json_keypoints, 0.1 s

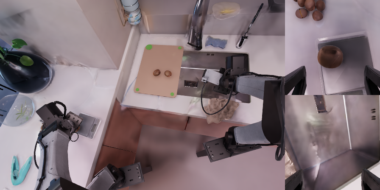R 293 -343 355, 48 -14 -87, 68 -56 47, 66. L 267 401 453, 35 38 -86, 73 -68 0, 68. Camera 3 -1 1080, 43 6 -90, -25 -95 -19
{"right": {"points": [235.6, -325.6, 459.2, 263.4, -318.7, 334.9, 322.2, -367.2, 375.3]}, "left": {"points": [224.5, 355.7, 555.8, 298.8, 371.0, 453.0, 234.6, 431.0, 453.0]}}

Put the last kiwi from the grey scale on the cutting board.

{"right": {"points": [235.5, -325.7, 459.2, 263.5, -318.7, 335.0, 321.9, -367.0, 375.1]}, "left": {"points": [215.8, 357.4, 558.1, 292.2, 373.5, 457.0, 228.9, 434.2, 456.8]}}
